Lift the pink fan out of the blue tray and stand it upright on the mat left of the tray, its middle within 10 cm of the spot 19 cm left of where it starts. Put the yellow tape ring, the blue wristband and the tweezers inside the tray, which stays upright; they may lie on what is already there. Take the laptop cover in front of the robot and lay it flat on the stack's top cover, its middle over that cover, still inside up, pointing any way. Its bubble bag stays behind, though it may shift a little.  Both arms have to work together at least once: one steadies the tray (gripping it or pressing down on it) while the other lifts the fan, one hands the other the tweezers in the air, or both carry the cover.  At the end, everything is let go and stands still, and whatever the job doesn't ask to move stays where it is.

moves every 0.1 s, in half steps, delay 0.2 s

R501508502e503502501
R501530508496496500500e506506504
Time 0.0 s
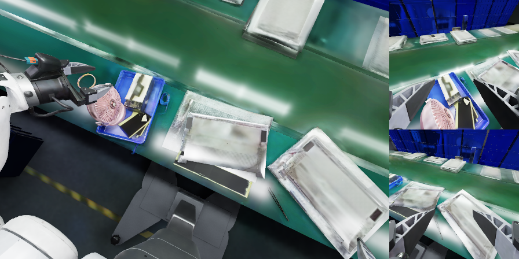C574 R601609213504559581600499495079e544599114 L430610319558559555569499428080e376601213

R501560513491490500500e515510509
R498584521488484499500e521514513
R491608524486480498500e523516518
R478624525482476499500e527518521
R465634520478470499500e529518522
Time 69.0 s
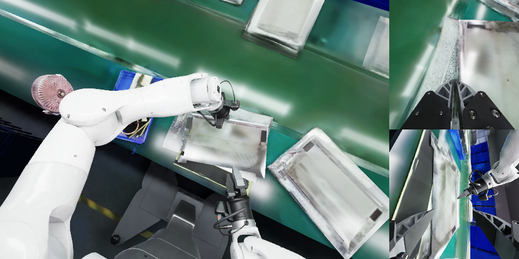C574 R533661254490536593507407537079e596588178 L535678311547588495488500401000e438594282

L487520495
L485522496
L484524494
L482526495
L482526495
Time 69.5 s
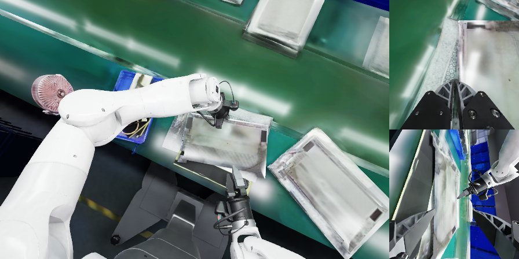C574 R533661254490536593507407537079e596588178 L535678311549587495488501401000e437594282

L482524493
L482524493
L482524493
L482524493
L482524493
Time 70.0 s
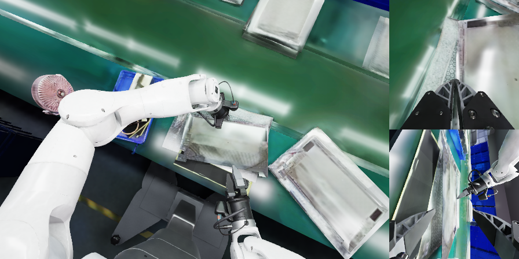C574 R533661254490536593507407537079e596588178 L535678311549587495488502401000e437594282

L482524493
L482524493
L482526493
L479530492
L479530492
L479528492
L479528492498498505500
L479528492498498505500
L479528492498500505500
L479528492499500507500
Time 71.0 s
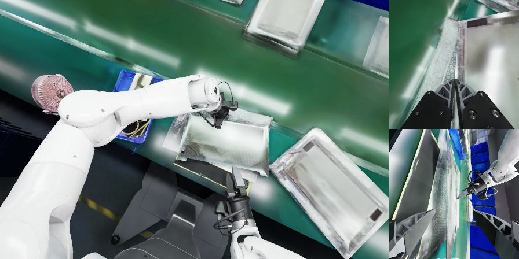C574 R533661254490536593507407537079e596588178 L535678311550587496488502401000e437594281

L479528492499500507500
L479528492499500507500
R500504509500500500478 L479528492499500507500
R497510519500500500478 L479528492499500507500
R493512525500498500488 L479528492497500508500
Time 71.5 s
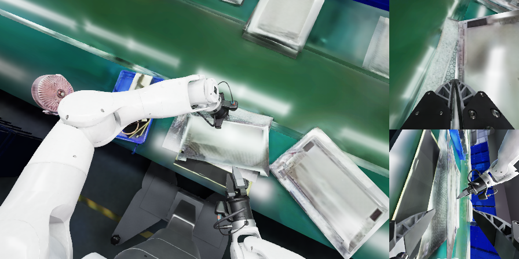C574 R533661255490536593507407537074e596588178 L535678311550586495488502401000e437594281

R491514524 L479528492497500508500
R493512525 L479528492499500507500
R493512525 L479528492499500507500
R493512525 L479528492499500507500
R492512526 L479528492499500507500
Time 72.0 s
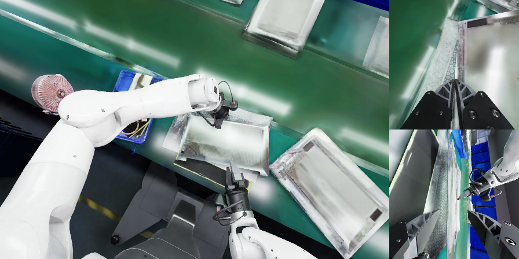C574 R532664260490536593507407536058e594591182 L535678311550587495488501401000e437594281

R494506516 L479528492499500507500
R494502516 L479526492499500507500
R495500519 L482522493499500507500
R495498518 L482522493499500507500
R498484514 L493506499499500507500
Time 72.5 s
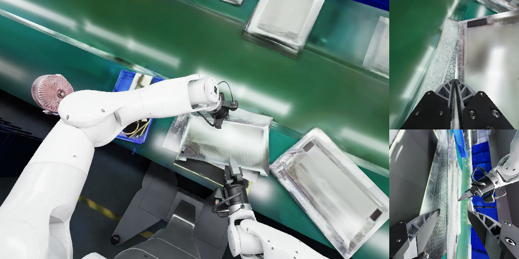C574 R532666266490536593507407537058e594592186 L535678311550587495488501401000e437594282

R499474513 L503488503499500507500
R501476513 L502486504
R502490505 L504488505
R501496502 L503492501
L501492502
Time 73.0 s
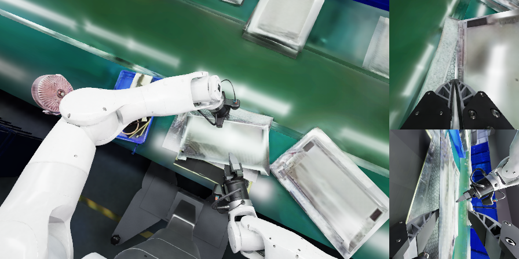C574 R531663268489536593507407537058e594591187 L535677312547588495488500401000e439593282

L503492501
L503494501
L502494499
L502492499
L503492501
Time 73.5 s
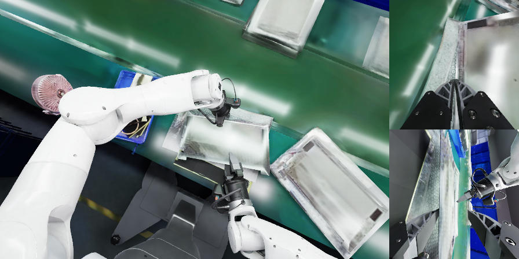C574 R531663268489536593507407537058e594590187 L535676312546588495488501401000e439592282

L501492502
L501492502
L501492502
L503492501
L500494500
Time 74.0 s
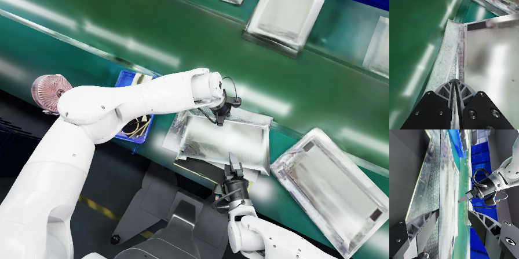C574 R531663268489536593507407537058e594590187 L535674312546588495488501401000e439592283

L502496499
hold
hold
hold
R500500500500500500460 L502498499499500498540
R500500500500500500460 L500500500499500498540
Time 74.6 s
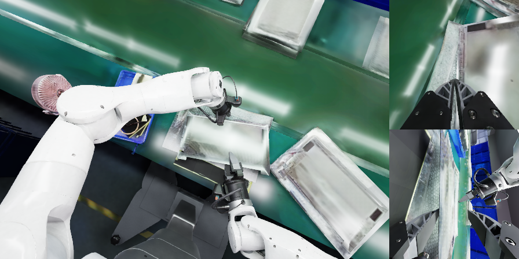C574 R531663268489536593507407537058e594590187 L535673313546588495488501401000e438591283

R500500500500500500460 L500500500500500500540
R500500500500500500476 L499500498500500500540
R500500500500500500492 L499500498500500500536
L500500500500500500521
L498500501500498500506
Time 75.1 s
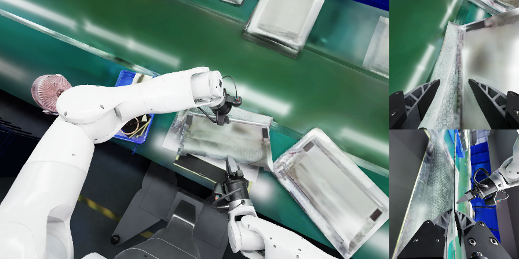C574 R531662268489536593507407536004e594590187 L535673312547588495488500401073e438591283

L498500501
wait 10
R500500500 L501498502
R500498500 L501496502
R500480500 L502478510
R502464499 L503458516
R511442506 L507430530
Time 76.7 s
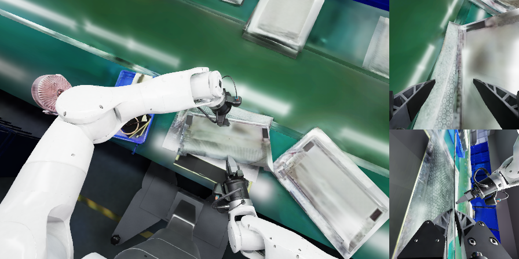C574 R531662268489536593507407537004e594589186 L535672313547588495489500401079e438590283

R522422514 L509412535
R538414522506502499497 L510404542
R548416525506502499497 L507406541
R543432523508502499497 L507426532
R532446519508502499497 L506446524
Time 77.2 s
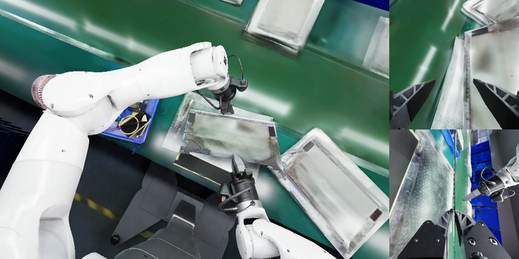C574 R537648269489539591507409540004e598579180 L536652321547588494489499401079e439582286

R514470511 L503476512
R504480509 L501492506
R498488505
R498488505
R498488505
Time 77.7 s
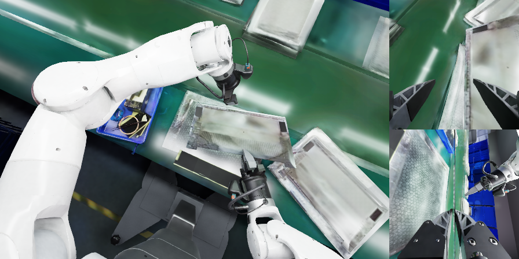C574 R541643271490537592507408538004e599574174 L537645324547588495489500401079e440577287

R497490503
R499494503
R501496502
hold
hold
hold
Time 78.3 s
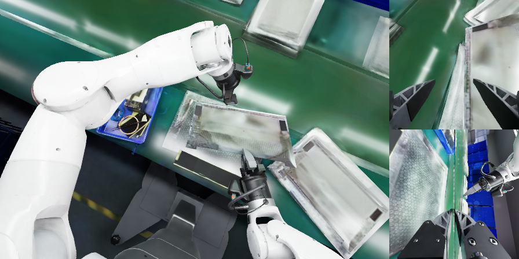C574 R541641271490536593507407537004e599574173 L537645324547588495489500401079e440577287

hold
R511500500e501496493
R548502499500506496497e499490474
R601506495501516488497e499482448
R647504486502526484497e495478424
R680500471502532484497e485478402
R699496452502538484497e473482385
R709496430502542486497e458494374
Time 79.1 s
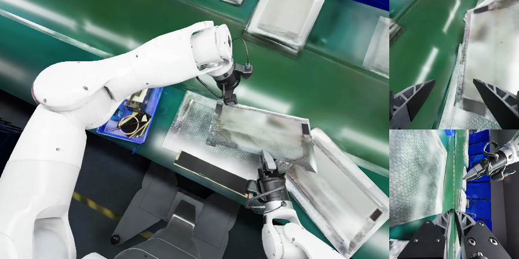C574 R561642270503535594504406535004e598571162 L537645324547588495489500401079e440577287

R700504403501544493497e444508372
R679516386501544497497e429526374
R654510388507544501497e418546388
R621520392509540505497e412556405
R584542393507536510497e412564425
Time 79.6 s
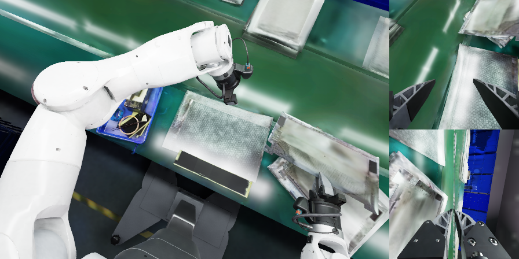C574 R607644249535533587509406532004e586572134 L537645324547588495489500401079e440577287

R553546411508532514497e417564445
R529546432508526514497e427558462
R512540453507518510497e444548477
R504526474503510507497e465530489
R500512489502504504497e485512496
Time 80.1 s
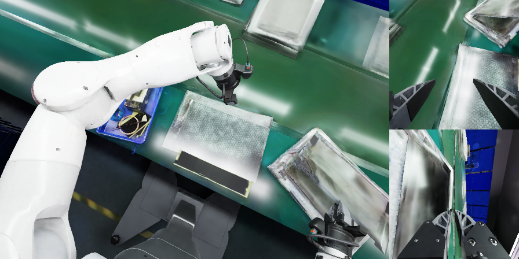C574 R622654227553533578524406523004e567585118 L537645324547588495489500401079e440577287

R501504497
hold
hold
hold
hold
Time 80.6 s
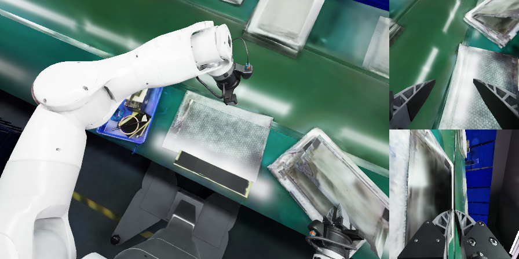C574 R622656225555533577526406521004e563589117 L537645324547588495489500401079e440577287

R497504499
R498506501
R500506500
R500504500
R500506500
R500508500
R500508500
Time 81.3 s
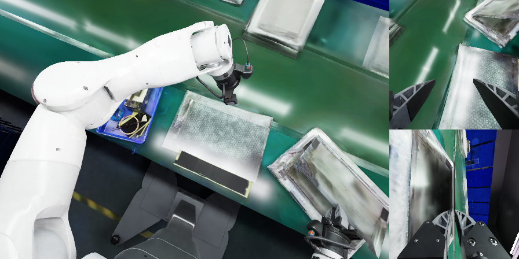C574 R622658225555532577527406521004e563589117 L537645324547588495489500401079e440577287

R500508500
R498508501
R497506499
R497506499
R497506499
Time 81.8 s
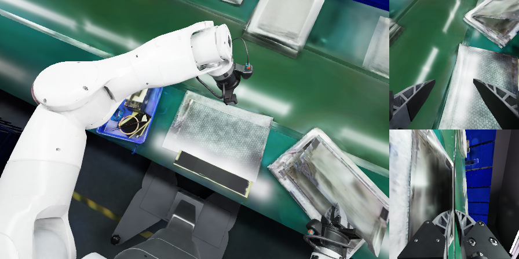C574 R622658225555532577526406520004e564590118 L537645324547588495489500401079e440577287

R497506499
R497504499
R497504499
R499504498
R499504498
R497504499
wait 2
R499502498499500503540
R499502498501500502540
R503492501504500498540
R505494502502500499540
R504494500502500499532
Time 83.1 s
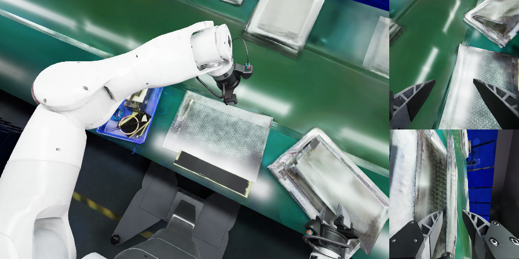C574 R622660225554533577527406521048e564590118 L537645324547588495489500401079e440577287

R503496501502500499516
hold
hold
hold
hold
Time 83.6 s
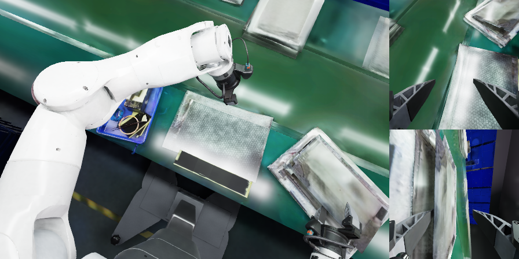C574 R622659225555533577527406521079e564590118 L537645324547588495489500401079e440577287

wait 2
R498504496494500507500
R496510495489500514500
R490514491483500521500
R485516485478500525500
R482508479487498515500
R481504478495498504500
R480506474
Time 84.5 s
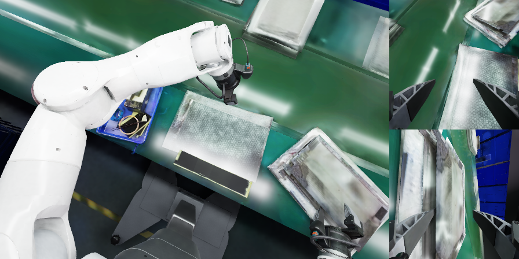C574 R620661223548550572541414531079e564585116 L537645324547588495489500401079e440577287

R481504476
R482500473
R482496475
R487474480
R488454483
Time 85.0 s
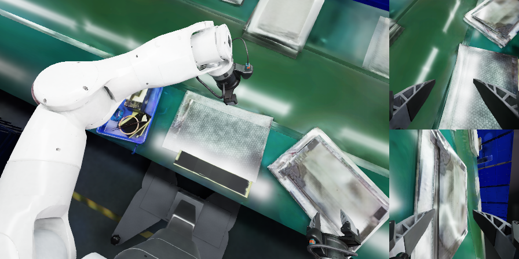C574 R616662218548550572542415532079e561581113 L537645324547588495489500401079e440577287

R482440475
R476434465
R478448466
R483466472
R491486484
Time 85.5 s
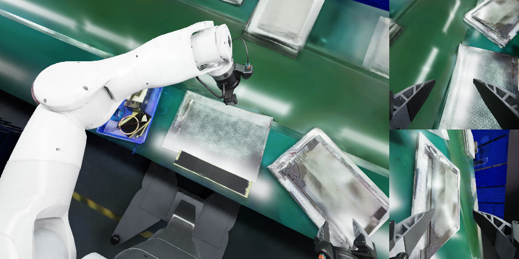C574 R613647213548549573541414531079e552573108 L537645324547588495489500401079e440577287

R497498493
R498502496
hold
hold
hold
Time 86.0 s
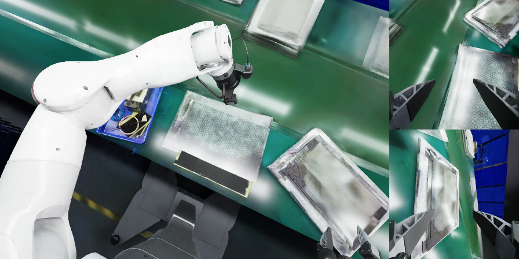C574 R612644211548550572541415532079e548569106 L537645324547588495489500401079e440577287

hold
hold
hold
hold
hold
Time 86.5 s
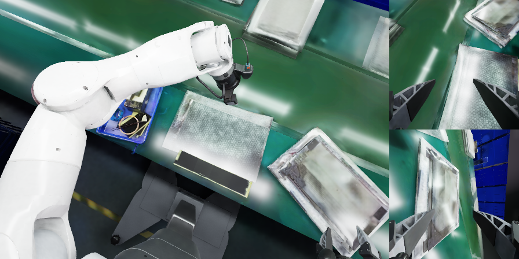C574 R611644211548551572542415532079e548569106 L537645324547588495489500401079e440577287

hold
hold
hold
hold
hold
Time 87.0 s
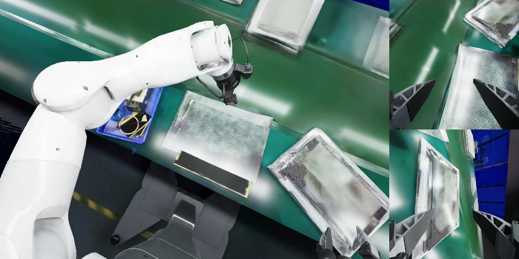C574 R611644211548551572542415532079e548569106 L537645324547588495489500401079e440577287

done
